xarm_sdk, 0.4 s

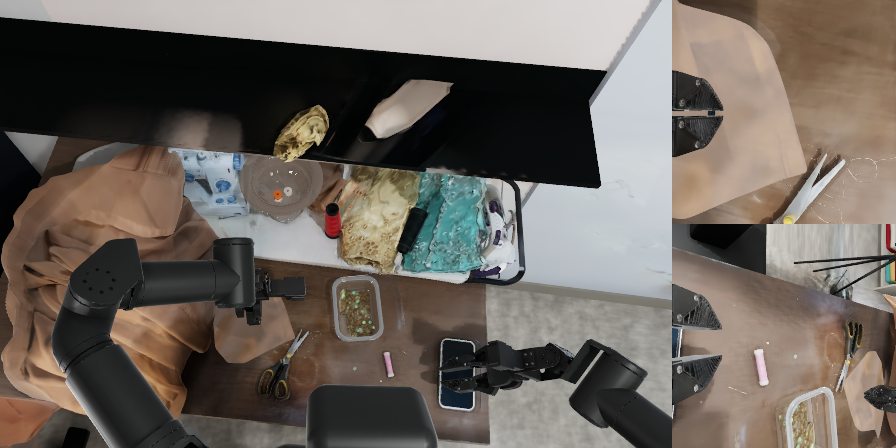R 281 -200 97, -5 70 -71, 100 6 0, 24. L 386 243 17, 0 0 -100, -99 -17 0, 7. Camera -2 40 1281, 46 3 -89, 10 -99 2
right.set_servo_cartesian([280.6, -200.3, 97.1, 179.9, -44.9, 93.7])
right.set_gripper_position(189)
left.set_servo_cartesian([385.7, 242.7, 17.5, 180.0, -0.2, -80.2])
left.set_gripper_position(52)

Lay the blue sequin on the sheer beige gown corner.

right.set_servo_cartesian([280.6, -200.3, 97.1, 180.0, -45.0, 93.7])
right.set_gripper_position(194)
left.set_servo_cartesian([387.1, 243.9, 17.4, 180.0, -0.2, -80.2])
left.set_gripper_position(143)
